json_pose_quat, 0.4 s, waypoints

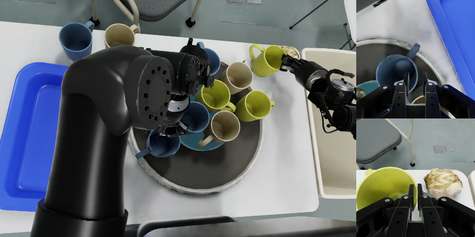R 548 -358 98, 71 5 -71, 5 -100 -2, 8. L 274 93 162, -25 8 -96, 44 90 -4, 25. Camera 149 207 874, 21 -24 -95, 0 -97 24
{"right": {"position": [0.548, -0.358, 0.098], "rotation": [0.019, -0.924, -0.017, -0.383], "gripper": 0.008}, "left": {"position": [0.274, 0.093, 0.162], "rotation": [0.133, -0.227, -0.965, -0.010], "gripper": 0.025}}

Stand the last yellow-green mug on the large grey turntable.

{"right": {"position": [0.548, -0.357, 0.100], "rotation": [0.020, -0.924, -0.020, -0.381], "gripper": 0.000}, "left": {"position": [0.274, 0.093, 0.161]}}
